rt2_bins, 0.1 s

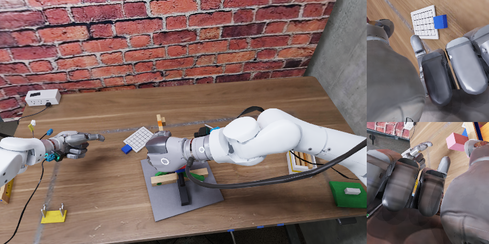R 462 64 272, 86 9 -51, 7 -100 -5, 27, tips -57 -147 230, -54 -180 230, -26 -147 133, -5 -150 127, 11 -158 120. L 607 268 155, -9 -92 -38, 50 29 -82, 27, tips -72 150 216, -72 186 217, -34 149 119, -14 153 120, 4 157 115. Camera 41 66 873, 64 -10 -76, -15 -99 0

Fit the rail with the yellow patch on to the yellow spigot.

0 128 128 128 128 128 128 176 128 128 128 128 128 128 128 128 128 128 128 128 128 128 128 132 139 125 136 126 136 175 128 128 128 128 128 128 128 128 128 128 128 128 128 128 128
